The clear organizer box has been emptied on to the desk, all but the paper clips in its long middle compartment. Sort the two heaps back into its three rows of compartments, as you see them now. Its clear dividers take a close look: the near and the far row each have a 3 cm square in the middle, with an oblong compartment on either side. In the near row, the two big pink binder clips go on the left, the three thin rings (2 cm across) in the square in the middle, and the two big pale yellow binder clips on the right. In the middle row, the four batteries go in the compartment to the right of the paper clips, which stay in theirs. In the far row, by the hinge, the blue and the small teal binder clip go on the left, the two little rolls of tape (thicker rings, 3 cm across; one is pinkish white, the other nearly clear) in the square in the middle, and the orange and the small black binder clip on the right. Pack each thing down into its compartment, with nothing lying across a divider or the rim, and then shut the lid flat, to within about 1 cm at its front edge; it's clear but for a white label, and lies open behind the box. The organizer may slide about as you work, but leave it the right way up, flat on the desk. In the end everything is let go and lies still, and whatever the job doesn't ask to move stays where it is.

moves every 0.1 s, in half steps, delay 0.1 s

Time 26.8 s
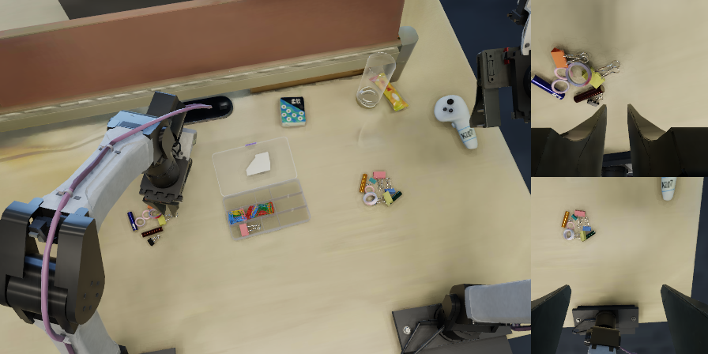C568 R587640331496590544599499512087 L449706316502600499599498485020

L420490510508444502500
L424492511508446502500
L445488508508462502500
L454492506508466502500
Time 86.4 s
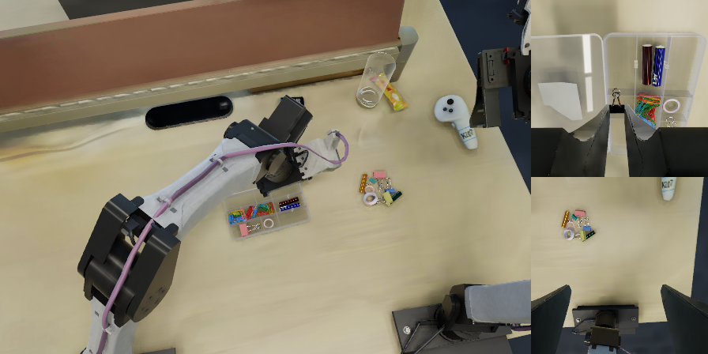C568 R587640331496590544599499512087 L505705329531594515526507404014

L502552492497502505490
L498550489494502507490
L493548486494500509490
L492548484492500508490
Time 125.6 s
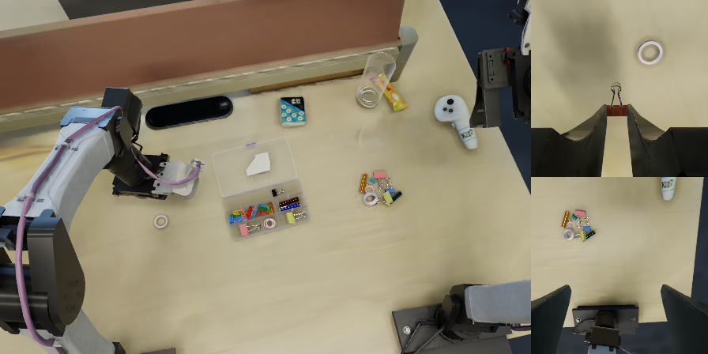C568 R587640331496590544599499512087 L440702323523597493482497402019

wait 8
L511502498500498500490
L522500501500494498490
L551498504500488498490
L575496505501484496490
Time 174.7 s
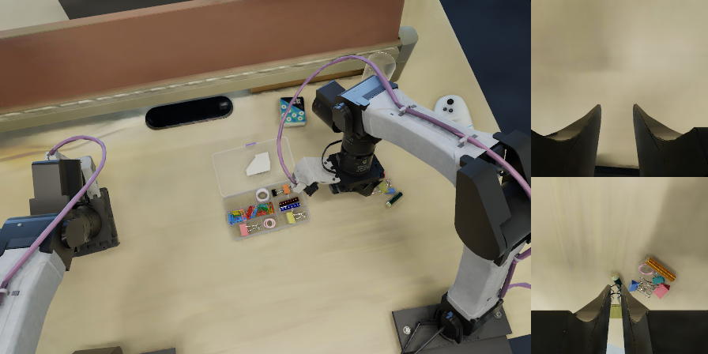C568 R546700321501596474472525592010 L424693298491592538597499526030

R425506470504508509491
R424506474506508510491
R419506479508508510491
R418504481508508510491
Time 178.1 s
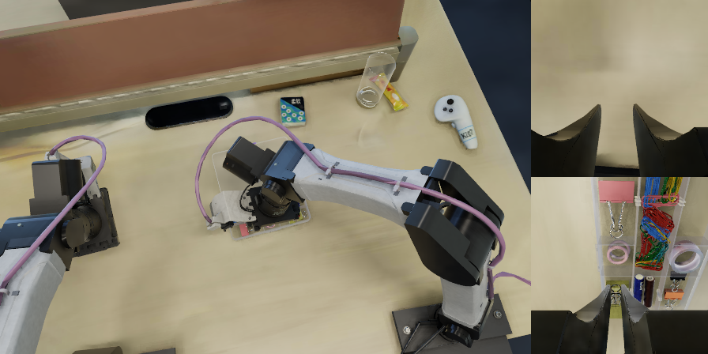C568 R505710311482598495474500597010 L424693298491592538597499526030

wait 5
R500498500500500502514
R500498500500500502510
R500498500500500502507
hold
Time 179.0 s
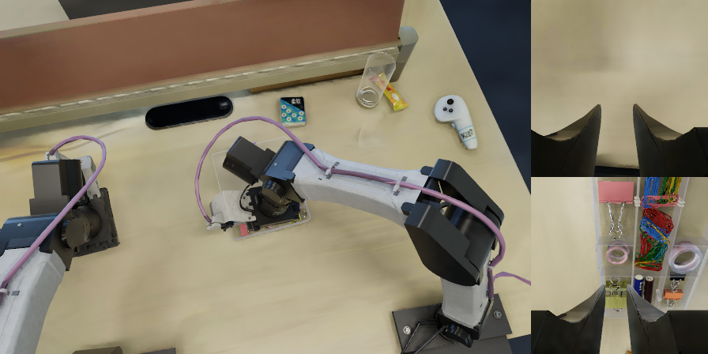C568 R505710311482598495474500597020 L424693298491592538597499526030

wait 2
R500494502
R500492502
R498486501
R498480500
R502472500502496500500
R503462503502494500500
R524456512504488501500
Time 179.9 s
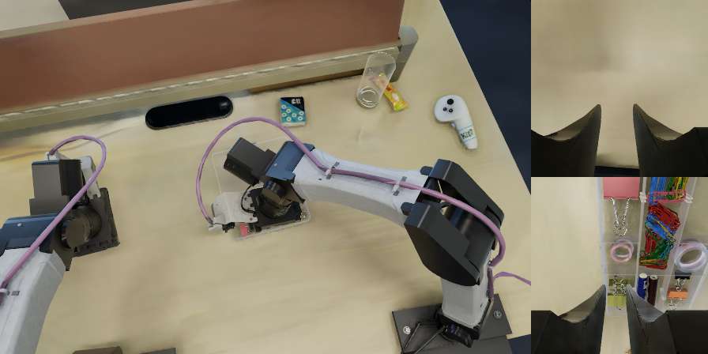C568 R507710310484599493474502597019 L424693298491592538597499526030

R540448522508480502500
R560450526510478502500
R582464527508478500500
R582478526507480497500
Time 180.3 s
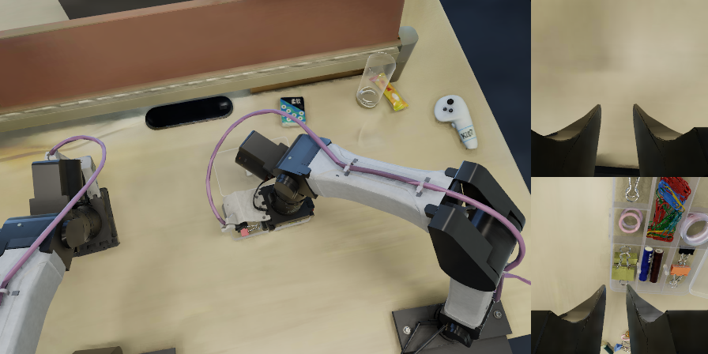C568 R514705311485599493468501595019 L424693298491592538597499526030

R585484524505478495500
R587486524507478496500
R585486522507478496500
R587486523507478496500
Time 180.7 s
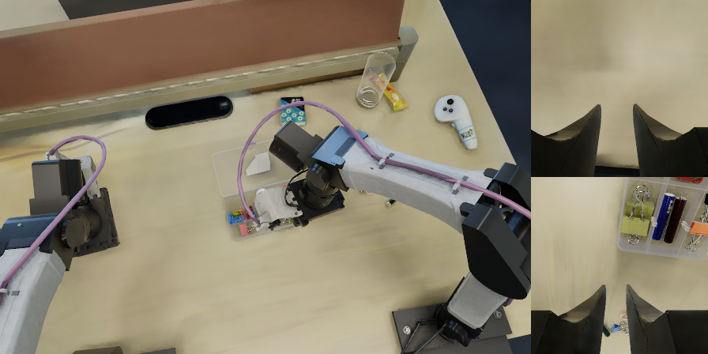C568 R527704313487599493461502592019 L424693298491592538597499526030

R589490523507476496500
R587492523508476494500
R587494523508476494500
R590498521506476493500
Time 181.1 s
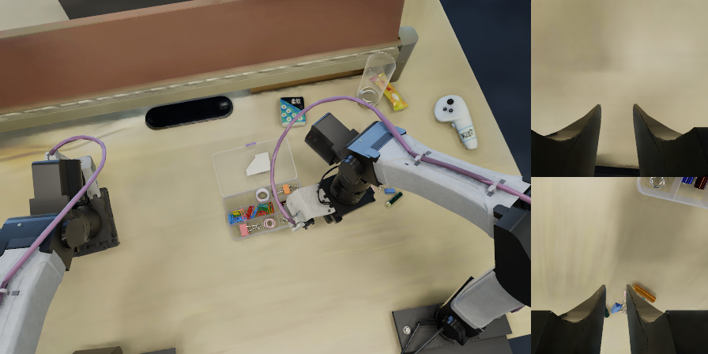C568 R541703316490599494454501589019 L424693298491592538597499526030

R588500521506476493500
R580502519506476493500
R568504516505476495500
R558506514505478495500
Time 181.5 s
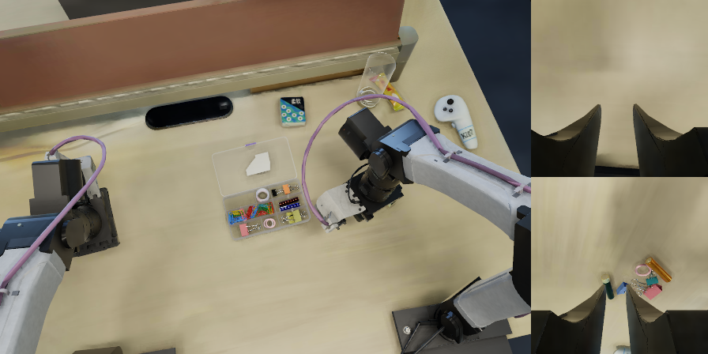C568 R554704318492600494448501585019 L424693298491592538597499526030

R549504511505480495500
R538502513507484496500
R526504512507486497500
R520508511505490497500
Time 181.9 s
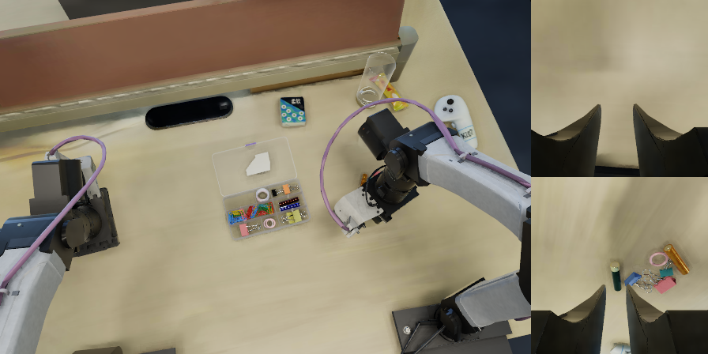C568 R561706319494600494442501581019 L424693298491592538597499526030

R517510508503492497500
R515512506503492497500
R515514506503492497500
R516516504501494494500
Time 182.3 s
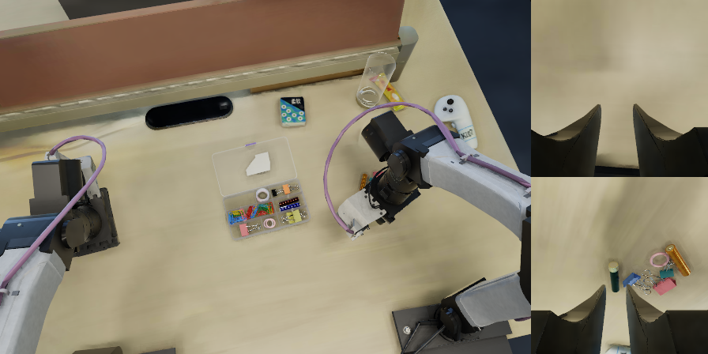C568 R562708320494600496439500579019 L424693298491592538597499526030

R514512503501496494500
R512508503
R512506503
R512504503
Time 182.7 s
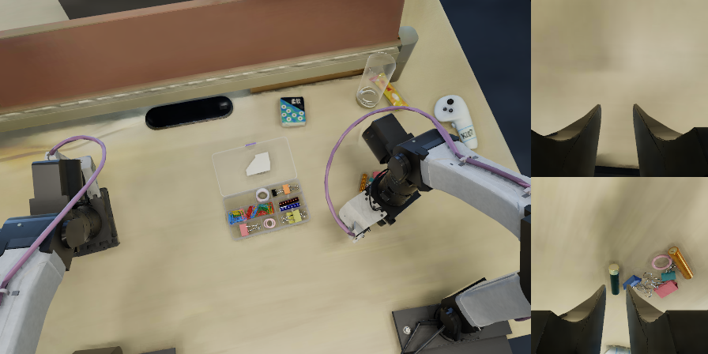C568 R563710320495600497438499579019 L424693298491592538597499526030

R510504502
R510504502
R510504500
R508504500
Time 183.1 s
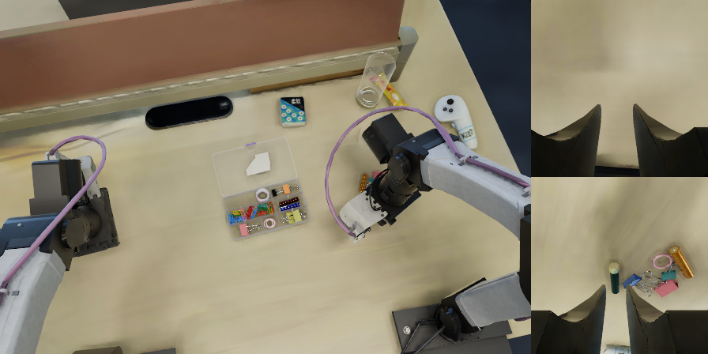C568 R563710320495600497438499578019 L424693298491592538597499526030

R504502499
hold
hold
hold
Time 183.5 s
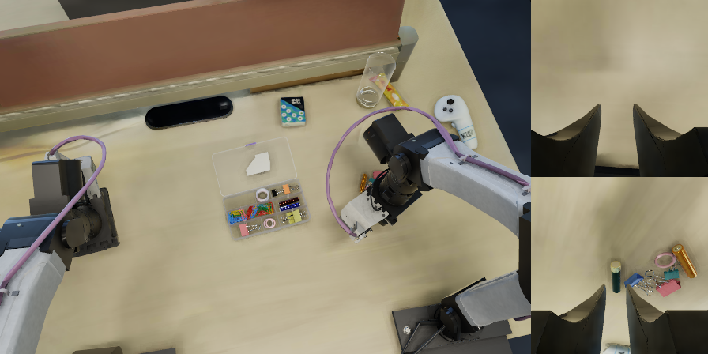C568 R564710320496600497437500578019 L424693298491592538597499526030

R500508498
R501516496
R500526498
R499528498
R498526500
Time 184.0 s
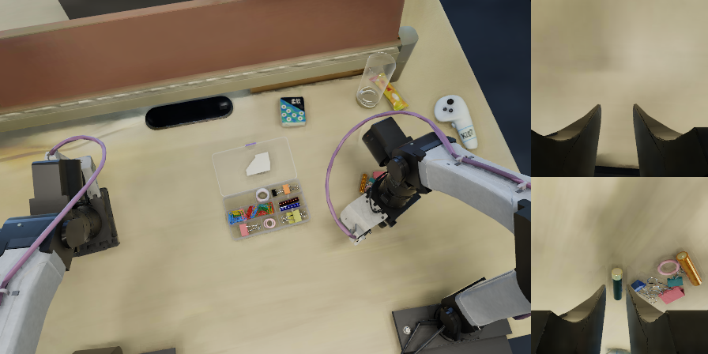C568 R564713320497600497437500578019 L424693298491592538597499526030

R498524500
R498514501
R498506501
hold
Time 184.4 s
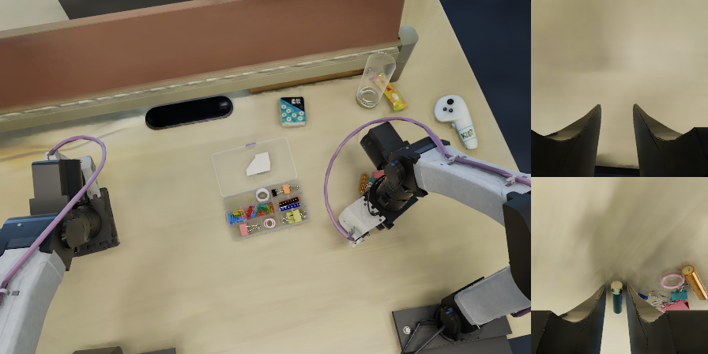C568 R564716320497600496437501578019 L424693298491592538597499526030

hold
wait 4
R498502501500500502487
R498502501500500502487
R499500498498500500494
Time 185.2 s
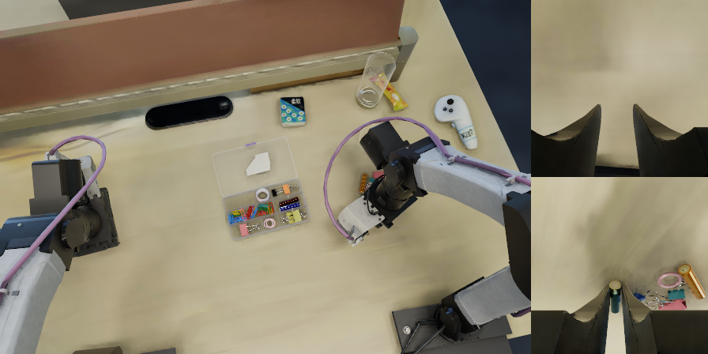C568 R564717320496600497437500578011 L424693298491592538597499526030

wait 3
R498498500
R498494500
R498488500
R498482500
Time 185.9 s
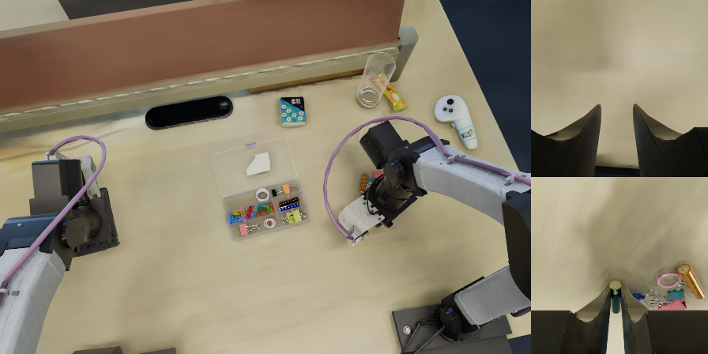C568 R564716320497600497437500578010 L424693298491592538597499526030

R497470503
R494456509505500503491
R490434516509500506491
R489418520511500507491
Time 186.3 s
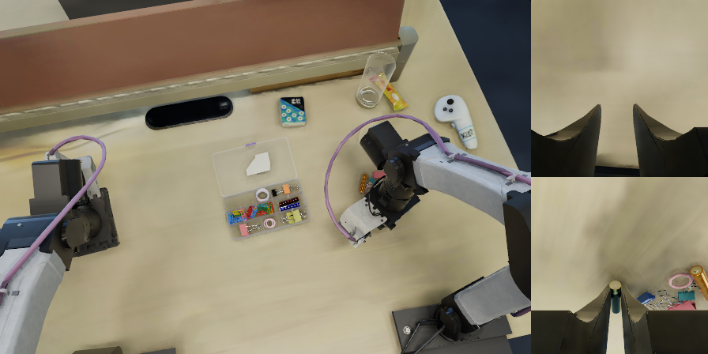C568 R565715318499600491437506578010 L424693298491592538597499526030

R486416523515500508491
R486426523514500510491
R490448518513500507491
R490464516511500507491
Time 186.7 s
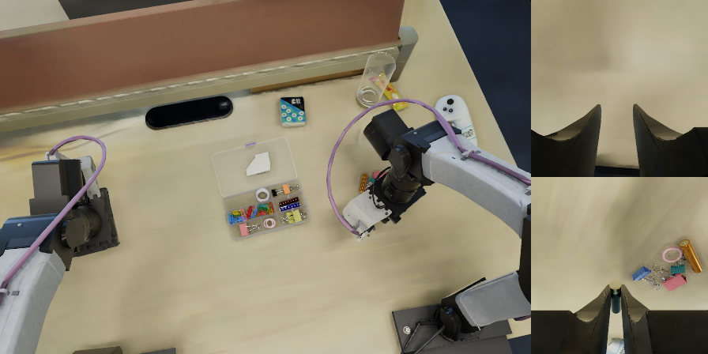C568 R565706319499600492437505578010 L424693298491592538597499526030

R492472515511500507491
R493472513511500507491
R493472513511500507491
R493472513511500507491
R493478511509500506491
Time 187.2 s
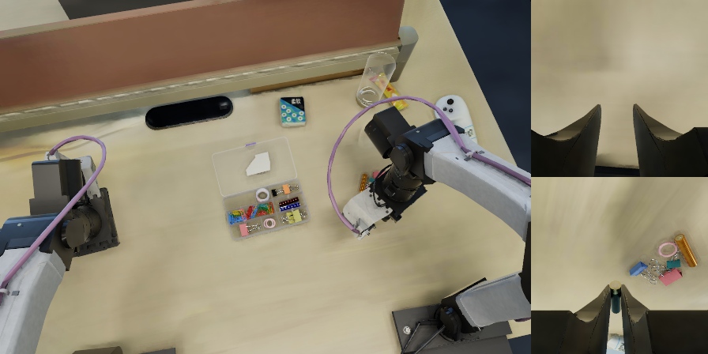C568 R564704319498600494437503578010 L424693298491592538597499526030

R496488507
R498496501
hold
hold
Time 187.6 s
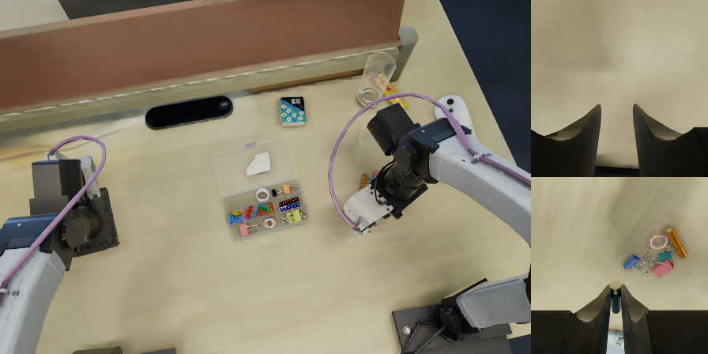C568 R564702320496600497437500578010 L424693298491592538597499526030

R485496501500502500491
R471496501500506500491
R444496501500514500491
R423502496496520499491
R436510491493522496491
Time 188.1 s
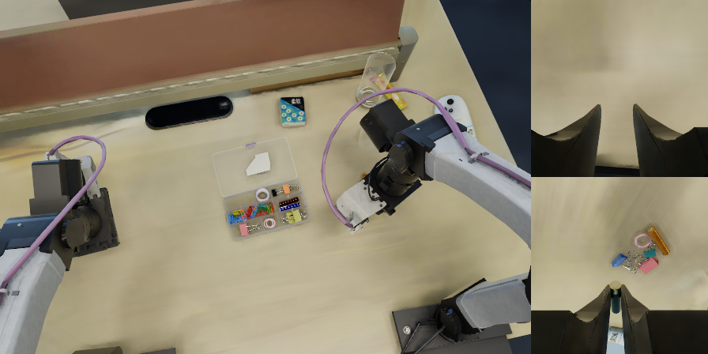C568 R558699322494600500439496579010 L424693298491592538597499526030

R435514489493524496491
R429514487493524496491
R414514490495524497491
R441516488495520497491
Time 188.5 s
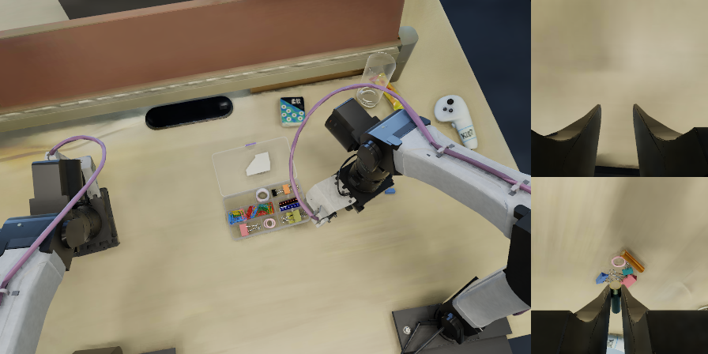C568 R546699323493600500445497583010 L424693298491592538597499526030

R442518486495520497491
R433518488495522497491
R414520490495522497491
R441520488493518494491
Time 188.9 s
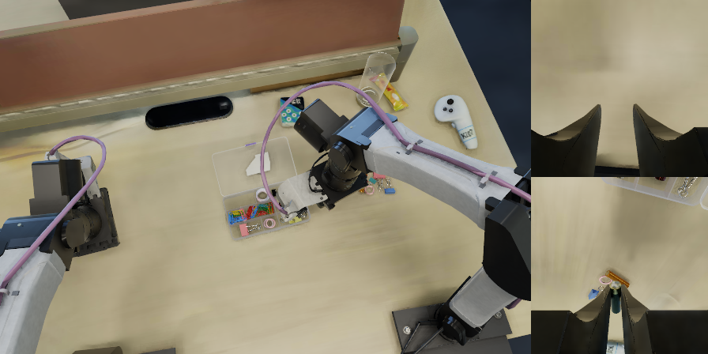C568 R534699323492600500452496587010 L424693298491592538597499526030

R442524486493520494491
R433526488495520495491
R414530488495520495491
R440528484495516495491
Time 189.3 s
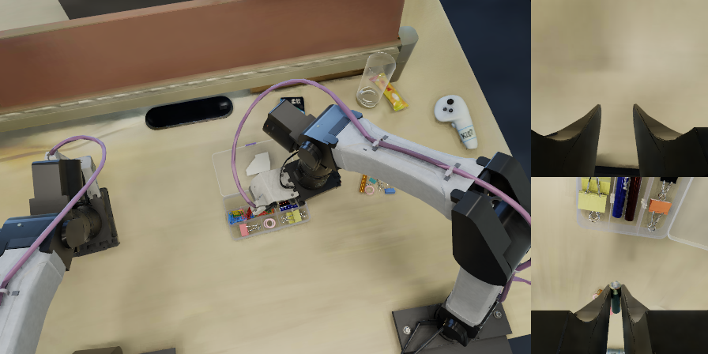C568 R523700323492600500458497591010 L424693298491592538597499526030

R448534486495518495491
R449534488495518495491
R445540489495516495491
R454540485496514493491
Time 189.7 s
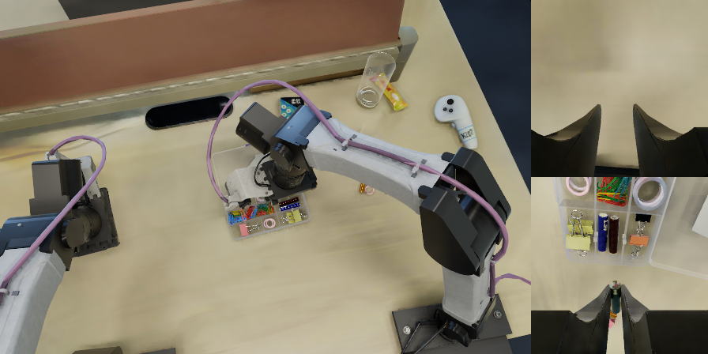C568 R513702324492600500465497594010 L424693298491592538597499526030

R465536484496512493491
R475538486497512495491
R485540486497510495491
R491542488497508493491
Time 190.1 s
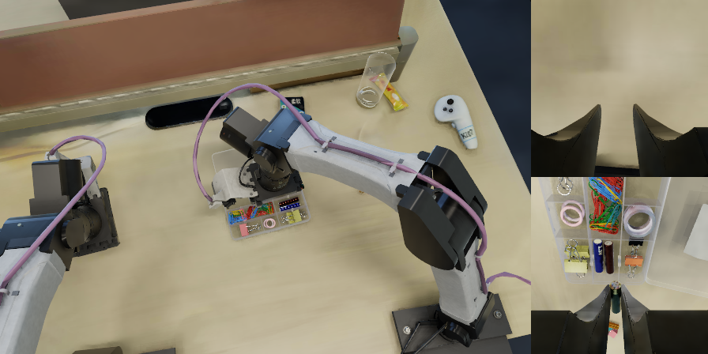C568 R508704323492600500470498595010 L424693298491592538597499526030

R491544488497506493491
R489546487497504493491
R491546488497504493491
R491544486497504493491
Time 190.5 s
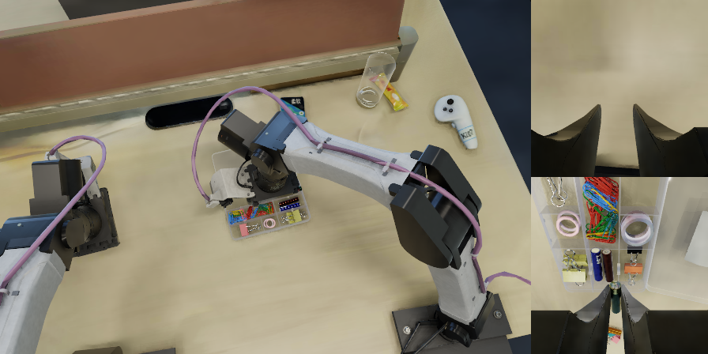C568 R507707323492600500473498596010 L424693298491592538597499526030

R495538486497504493491
R497534485497502493491
R497532485497502493491
R497532485497500493491
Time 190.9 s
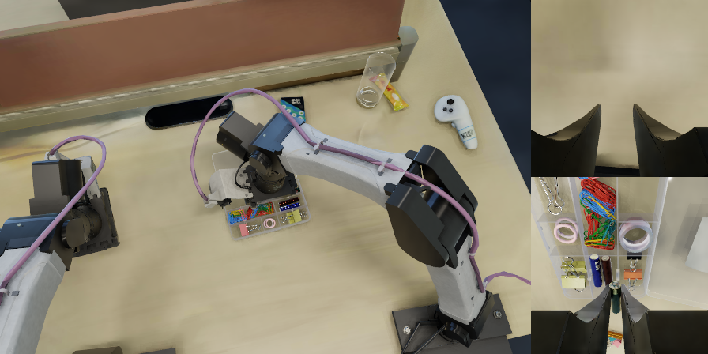C568 R506708323492600500474498597010 L424693298491592538597499526030

R499532485497500493491
R499532485497500493491
R503528486497500493491
R506518491497502493491
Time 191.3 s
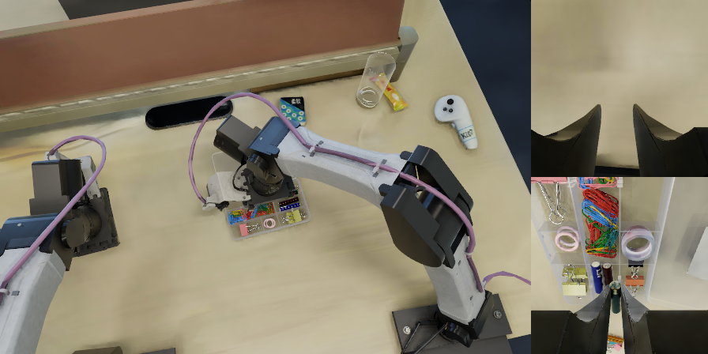C568 R505710322493600499474499596010 L424693298491592538597499526030

R507510497
R504504499
hold
hold
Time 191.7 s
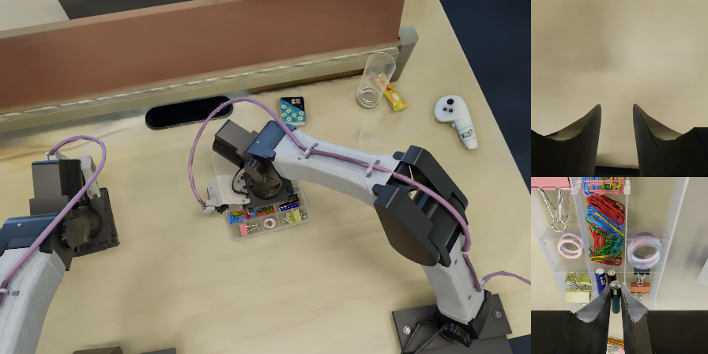C568 R506712321494600498475500597010 L424693298491592538597499526030

hold
R500500500500498500514
R500500500500498500510
R500500500500498500507
hold
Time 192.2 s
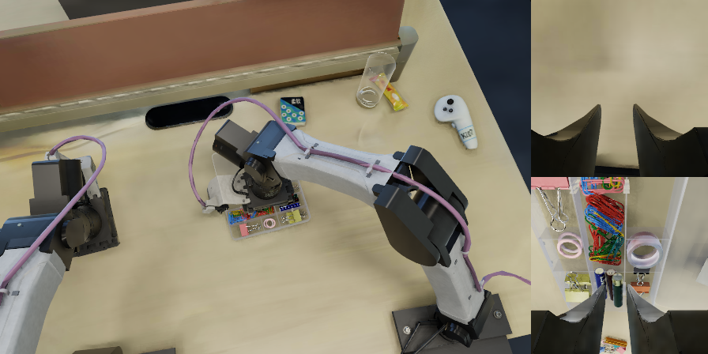C568 R506712321494600498475500597020 L424693298491592538597499526030

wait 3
R500496500
R500494500
R500488500
R500484502
R497474503501504502500
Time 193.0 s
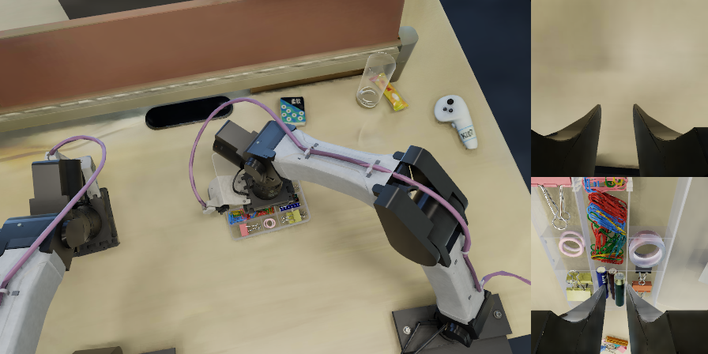C568 R506712321495600498475501597019 L424693298491592538597499526030

R494466507503510505500
R508454516505520505500
R526446522506528508500
R550442530506532508500
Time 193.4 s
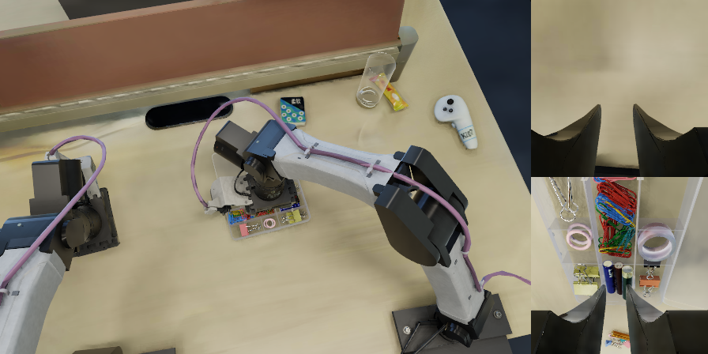C568 R508711320498600496478504597019 L424693298491592538597499526030

R571440537508534508500
R574450536507530506500
R577462530505528505535
R581472529505526505535
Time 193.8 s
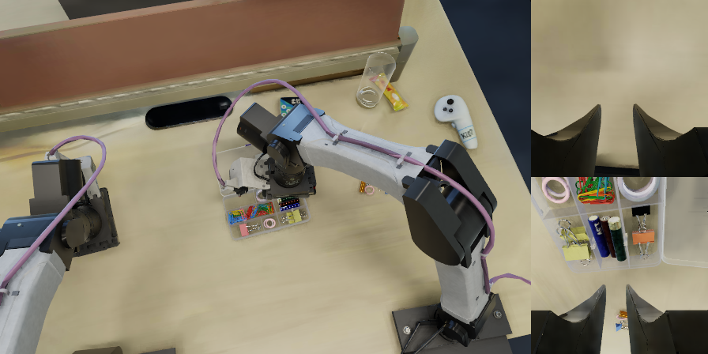C568 R518706324497600498491502600027 L424693298491592538597499526030

R581472529505526505520
R579474533507526506500
R578478535509526506500
R579482533509524506500
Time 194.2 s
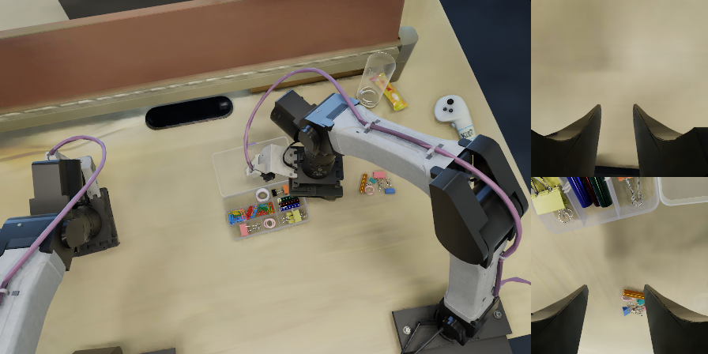C568 R532705327499600497505503600054 L424693298491592538597499526030

R573488530507522506500
R561490527507518506500
R552492525507516506500
R542492522509512506500
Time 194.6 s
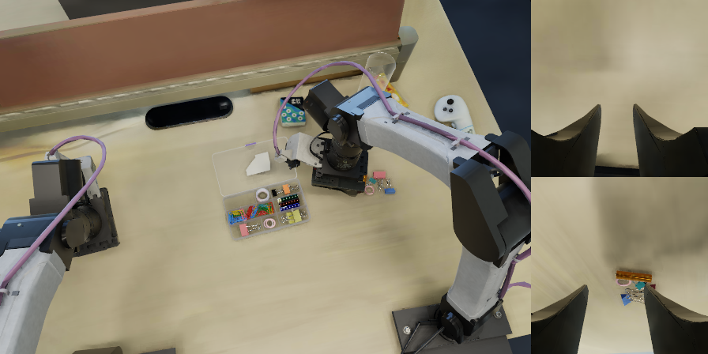C568 R543707330498600497517504599054 L424693298491592538597499526030

R532488520509510504500
R523490518509508504500
R515494516509508504500
R511496515509508504500
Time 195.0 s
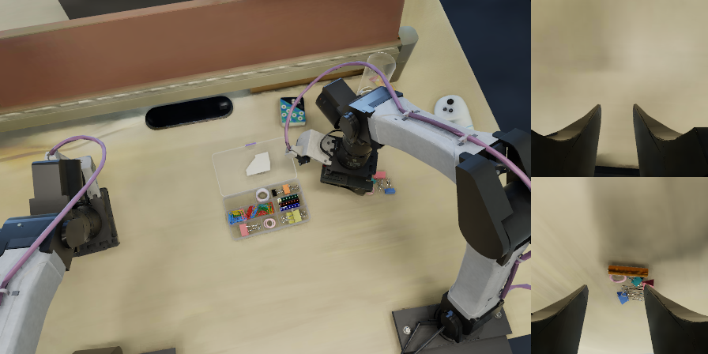C568 R547709331498600497521503598054 L424693298491592538597499526030

R511498513507508504500
R511498513507510504500
R512502511505510503500
R512500511505510503500
